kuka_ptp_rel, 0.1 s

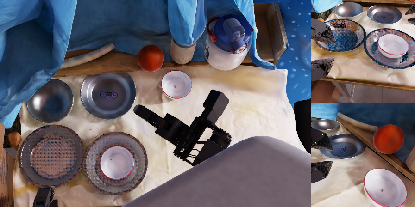R joints 10 -17 27 -107 -85 9 -26, 423 -4 54, 70 46 -55, -31 -50 -81, 22. L joints 37 69 -32 -146 -46 55 -17, 263 246 73, 61 -13 -78, -77 11 -62, 31. Camera 139 28 887, 33 -9 -94, -26 -97 0

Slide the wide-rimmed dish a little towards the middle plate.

R: PTP_REL {A1 0.01, A2 0.23, A3 0.14, A4 0.45, A5 -0.26, A6 -0.87, A7 0.46}
R: GRIP(26.3)
L: GRIP(30.2)
